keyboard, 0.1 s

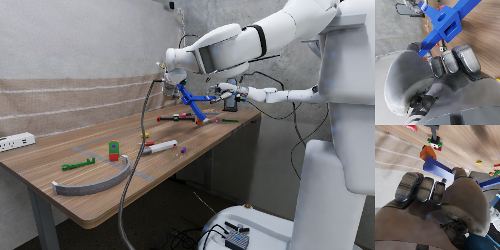R 130 170 1182, -76 64 3, 58 70 -41, 25, tips -48 -145 233, -46 -178 233, -20 -142 134, 1 -143 131, 21 -149 123. L -33 92 1057, 67 21 71, -60 72 35, 16, tips -62 152 217, -63 179 218, -32 149 122, -11 151 120, 9 157 112. Camera 329, 0 27 96, 100 0 0

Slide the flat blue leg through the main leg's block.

R> a1 s2 l1 x25 L> f1 x16
